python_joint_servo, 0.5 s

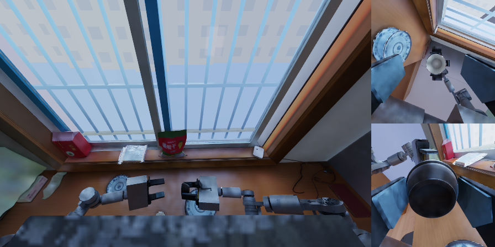R joints 127 -71 -13 74 26 30 -145, 300 -2 235, 9 99 -12, 91 -13 -39, 58. L joints -76 -88 105 -101 -79 60 -23, 311 115 230, 24 -96 -16, 38 -6 92, 77. Torso joints 148. Base. Camera 71 2 880, 74 -1 -68, 0 -100 1
right.servo_j([2.218, -1.233, -0.229, 1.286, 0.459, 0.520, -2.531])
right.gripper.move(0.058)
left.servo_j([-1.322, -1.540, 1.839, -1.767, -1.373, 1.050, -0.395])
left.gripper.move(0.077)
torso.move(0.148)
base.move(0.000, 0.000, 0.000)

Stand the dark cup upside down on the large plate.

right.servo_j([2.191, -1.171, -0.061, 1.678, 0.448, -0.301, -2.438])
right.gripper.move(0.051)
left.servo_j([-1.245, -1.344, 1.668, -1.848, -1.327, 1.043, -0.443])
left.gripper.move(0.038)
